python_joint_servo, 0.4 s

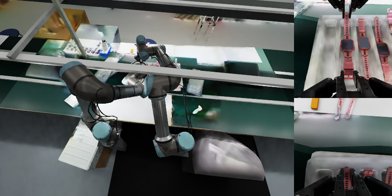R joints 109 -39 53 -113 -92 -166, 762 114 92, 15 2 -99, 8 -100 -1, 17. L joints 51 -76 122 -153 -74 -221, 558 98 91, 40 3 -92, 9 -100 1, 24. Camera -159 -21 1058, 47 3 -88, 10 -99 2
right.servo_j([1.902, -0.679, 0.931, -1.967, -1.600, -2.895])
right.gripper.move(0.017)
left.servo_j([0.896, -1.334, 2.126, -2.671, -1.294, -3.860])
left.gripper.move(0.024)

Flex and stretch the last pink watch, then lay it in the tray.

right.servo_j([1.904, -0.673, 0.940, -1.981, -1.601, -2.894])
right.gripper.move(0.000)
left.servo_j([0.895, -1.320, 2.134, -2.690, -1.294, -3.856])
left.gripper.move(0.000)
